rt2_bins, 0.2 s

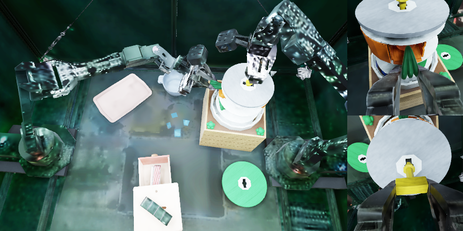R 154 -231 373, 0 -2 -100, 97 -25 0, 42. L 177 -134 270, -25 -89 -38, -96 27 0, 19. Camera -232 -27 927, 41 2 -91, 5 -100 1

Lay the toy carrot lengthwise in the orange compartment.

0 128 128 128 128 128 128 255 126 119 127 128 128 128 255
